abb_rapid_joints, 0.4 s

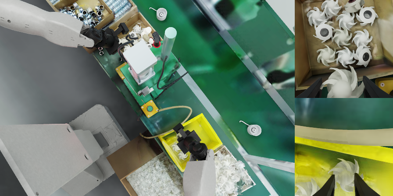R joints -55 -61 88 96 -16 -19 50, 489 -236 46, -4 38 -93, 100 7 -1, 24. L joints 40 72 -70 -117 107 28 -47, 499 298 133, 46 -4 -89, -8 -100 0, 51. Camera 397 -85 1117, 6 9 -99, 82 -58 -1
T_ROB_R: MoveAbsJ [-55.0,-60.5,88.0,96.1,-15.9,-19.5,50.5], vmax, fine, tool0;
T_ROB_R: g_MoveTo 24.3;
T_ROB_L: MoveAbsJ [40.5,72.3,-70.5,-117.4,106.7,28.4,-47.1], vmax, fine, tool0;
T_ROB_L: g_MoveTo 51.0;

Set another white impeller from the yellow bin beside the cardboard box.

T_ROB_R: MoveAbsJ [-50.6,-65.6,83.6,99.8,-28.0,-23.8,39.2], vmax, fine, tool0;
T_ROB_R: g_MoveTo 61.8;
T_ROB_L: MoveAbsJ [42.8,72.4,-72.5,-117.2,107.5,28.3,-46.9], vmax, fine, tool0;
T_ROB_L: g_MoveTo 9.6;
